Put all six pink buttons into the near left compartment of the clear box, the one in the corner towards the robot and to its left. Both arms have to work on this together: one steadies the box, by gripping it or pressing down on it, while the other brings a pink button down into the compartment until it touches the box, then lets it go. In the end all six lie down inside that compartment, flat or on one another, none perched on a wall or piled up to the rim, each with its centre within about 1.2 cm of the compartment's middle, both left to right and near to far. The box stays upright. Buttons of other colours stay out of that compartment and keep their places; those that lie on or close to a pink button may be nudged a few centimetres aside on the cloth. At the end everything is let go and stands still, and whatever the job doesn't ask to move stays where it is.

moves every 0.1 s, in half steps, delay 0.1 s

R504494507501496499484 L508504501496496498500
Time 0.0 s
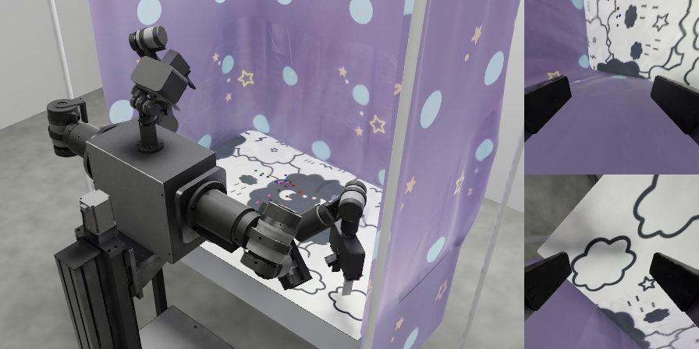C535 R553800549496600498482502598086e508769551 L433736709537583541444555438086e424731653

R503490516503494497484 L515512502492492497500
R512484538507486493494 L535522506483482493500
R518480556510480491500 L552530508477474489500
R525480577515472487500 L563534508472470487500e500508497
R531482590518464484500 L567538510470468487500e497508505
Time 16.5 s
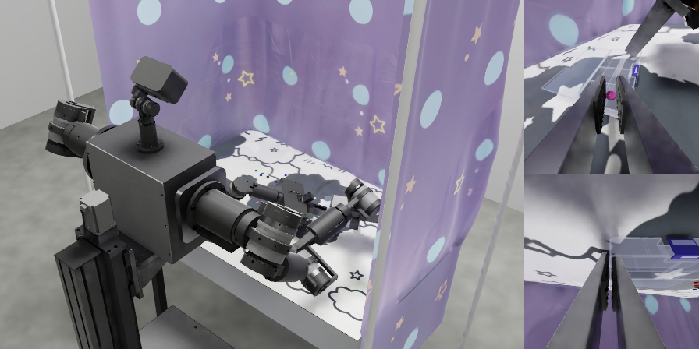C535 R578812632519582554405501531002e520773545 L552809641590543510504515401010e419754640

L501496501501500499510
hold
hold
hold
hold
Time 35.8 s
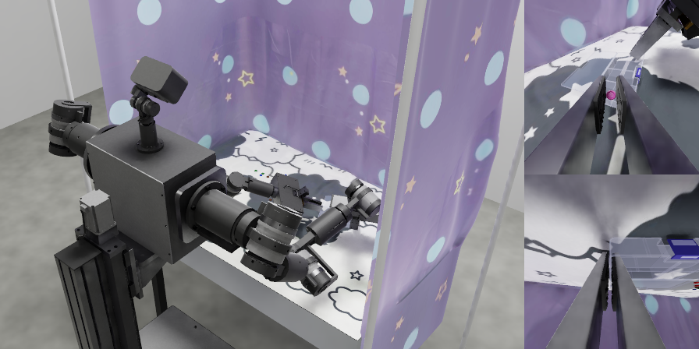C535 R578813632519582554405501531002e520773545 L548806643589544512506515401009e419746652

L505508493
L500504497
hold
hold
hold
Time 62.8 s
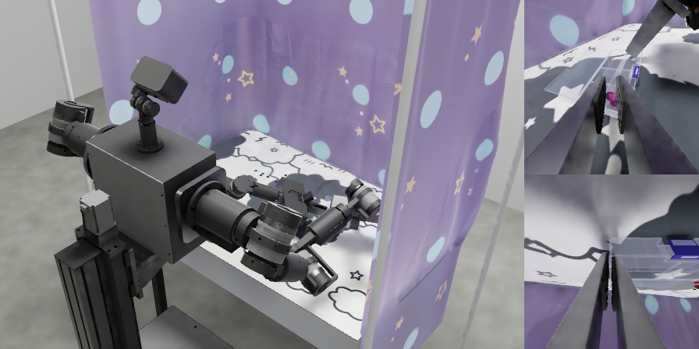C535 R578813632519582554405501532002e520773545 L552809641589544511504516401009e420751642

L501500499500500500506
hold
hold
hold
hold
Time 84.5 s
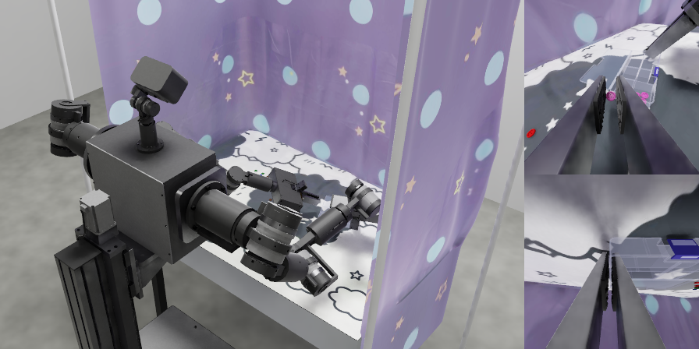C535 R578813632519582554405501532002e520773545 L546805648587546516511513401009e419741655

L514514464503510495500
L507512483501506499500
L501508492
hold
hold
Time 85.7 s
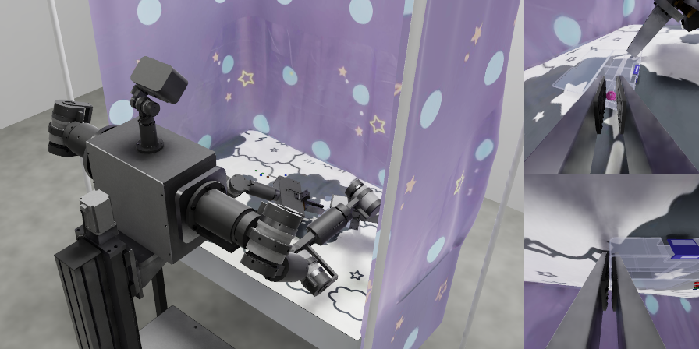C535 R578813632519582554405501532002e520773545 L549808642589544510504515401009e419748649

L500502500
L500504500
L500504500
L500504500
L500504500
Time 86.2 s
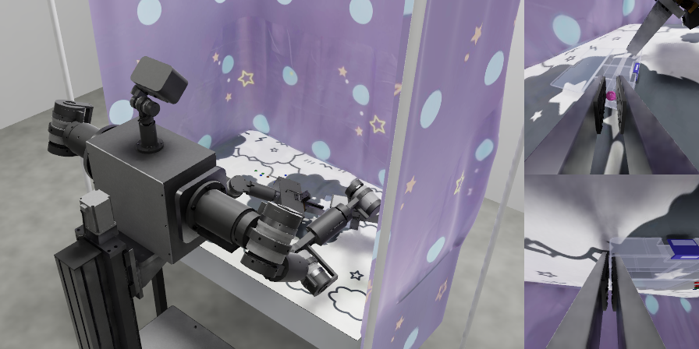C535 R578813632519582554405501532002e520773545 L549809642589543510504515401009e419749648

L500506500
L500500500
L500500500
hold
hold
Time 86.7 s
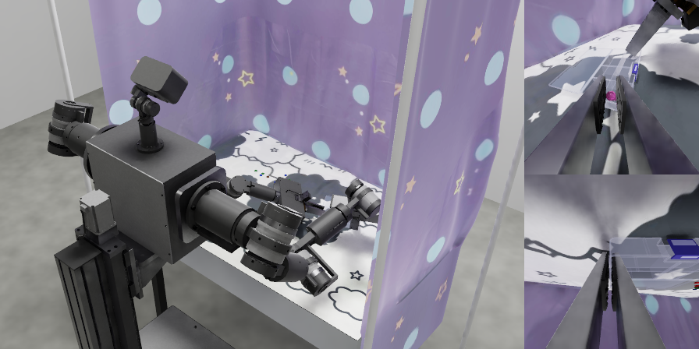C535 R578813632519582554405501532002e520773545 L549809641590543510504515401009e419749647

hold
hold
L502496493
L504494486
L502496487
L501500489
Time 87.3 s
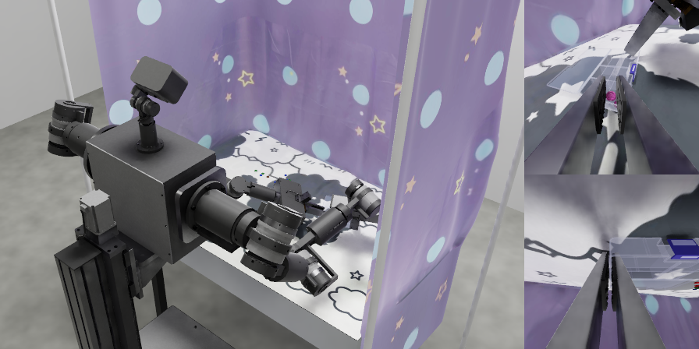C535 R578813632519582554405501532002e520773545 L549809640589544510504515401009e419749647

L502500493
hold
L500500500500500500514
L500500500500500500506
hold
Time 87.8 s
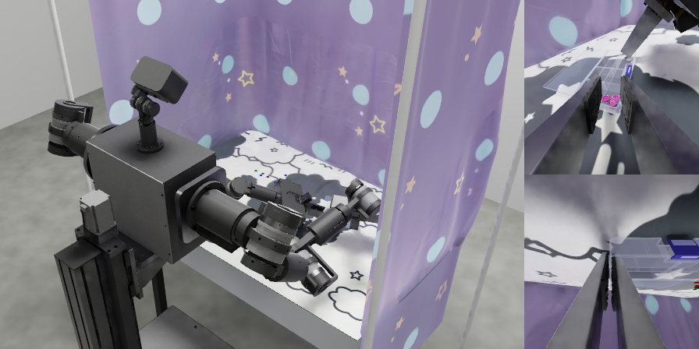C535 R578813632519582554405501532002e520773545 L550808639589543510504515401018e420748646

hold
hold
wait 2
R504500499 L499492501
R507500499 L498486504
R513500502 L497482503497498503500
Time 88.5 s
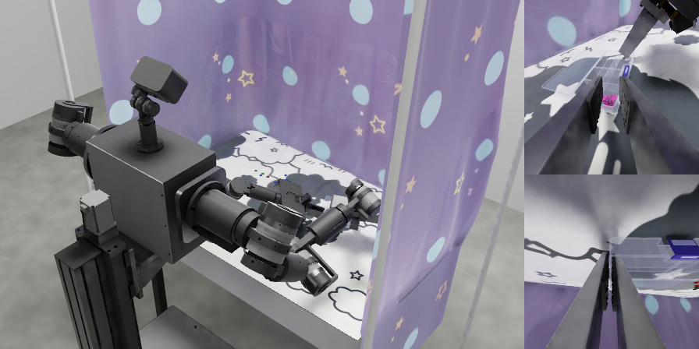C535 R578813632518582554405501532002e520772545 L549808638589544510503515401016e420746647

R518500503 L493480501495496507500
R521498500 L482464500488494516540
R521498500 L469452498483490523540
R514500501 L466456498483490520531
R510498499 L469460501485490519514
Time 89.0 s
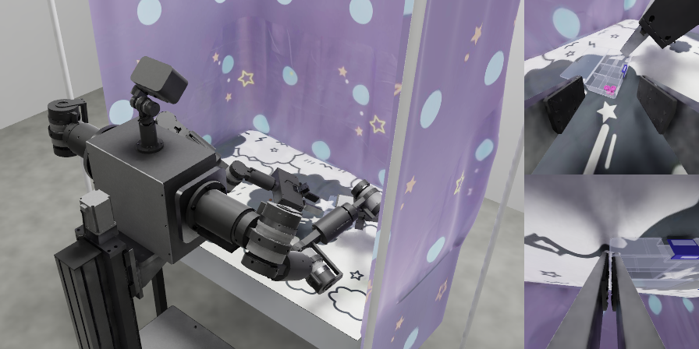C535 R583813632518582554405500531002e523771545 L544799638582556510508506400061e423729653

R506498500500500500521 L479472503491494514500
R503500500500500500521 L486486502494496508500e495478507
R500500500500500500507 L494494500e497500508
hold
R496490501
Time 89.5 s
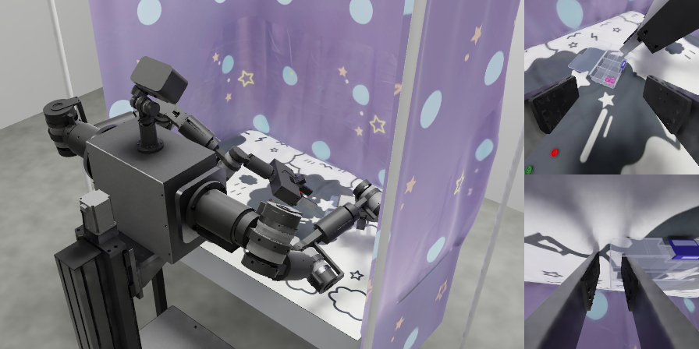C535 R584813632518582554405500531022e524770545 L540794638576564509511500401069e424716654

R492480499
R492454494
R495432488
R494428481
R490434474 Le495514510
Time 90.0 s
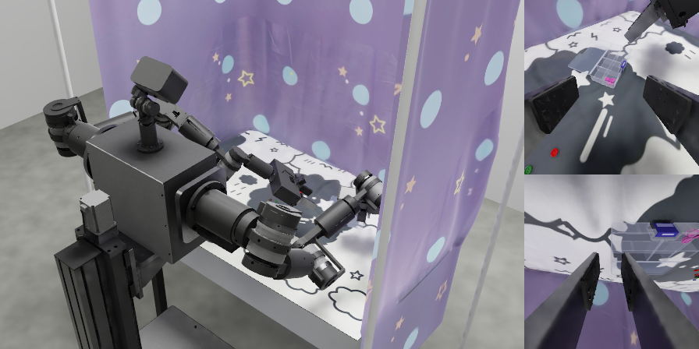C535 R583802630519582554405501532022e525769547 L540794638576564509511500401069e424716654

R494454478 Le494516511
R495474486
R498488494
hold
hold
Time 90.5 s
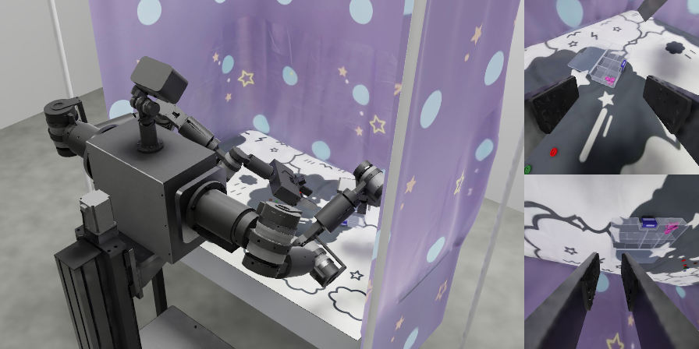C535 R582792626519582554405501532022e526767548 L540795638576564509512500401069e424718655

hold
hold
hold
hold
hold
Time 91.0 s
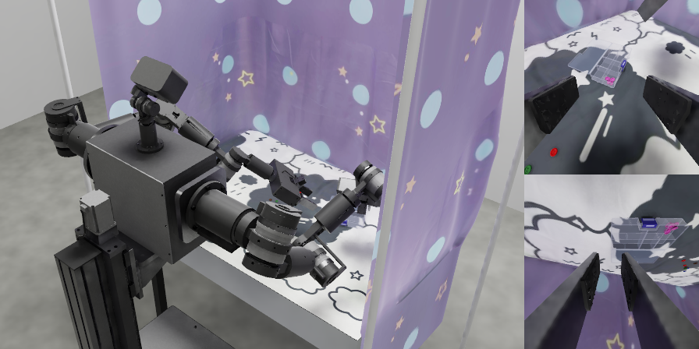C535 R582792626519582554405501532022e526767548 L540795638576564509512500401069e424718655

hold
hold
hold
hold
hold
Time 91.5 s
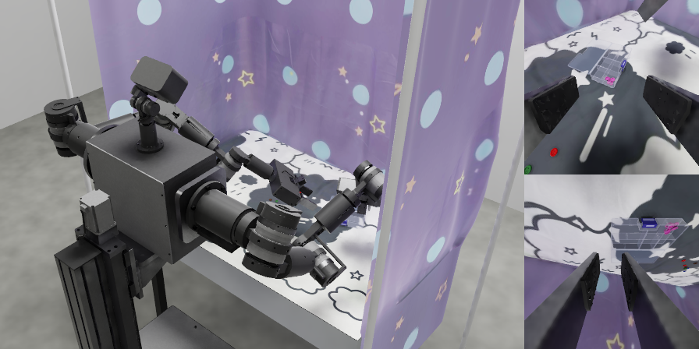C535 R582793626519582554405501532022e526767548 L540795638576564509512500401069e424718655

hold
hold
hold
hold
hold
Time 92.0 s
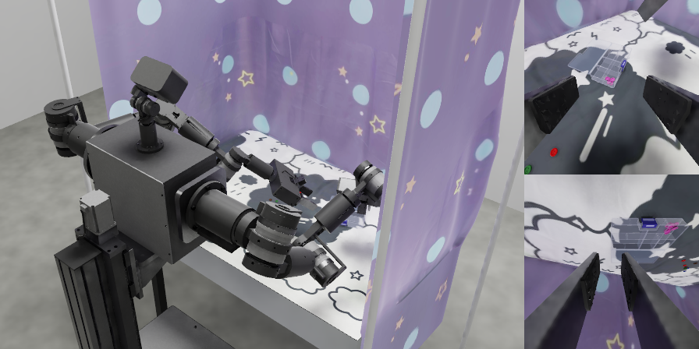C535 R582793626519582554405501532022e526767548 L540795638576564509512500401069e424718655

done
